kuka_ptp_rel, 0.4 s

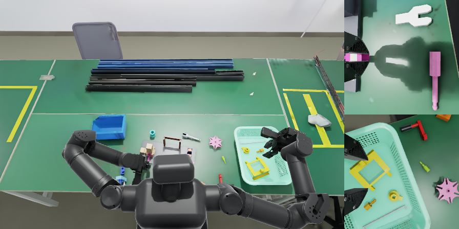R joints 56 -71 -64 -107 -2 21 92, 318 -546 251, 6 16 -98, 94 -35 0, 51. L joints 75 131 29 -135 -53 9 -49, 281 173 43, 24 -7 -97, 15 99 -3, 14. Camera -161 -12 1384, 54 1 -84, 1 -100 -1

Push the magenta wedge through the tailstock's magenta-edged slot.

R: GRIP(50.1)
L: PTP_REL {A1 -0.34, A2 0.60, A3 0.75, A4 1.13, A5 1.25, A6 -0.84, A7 0.67}
L: GRIP(0.0)
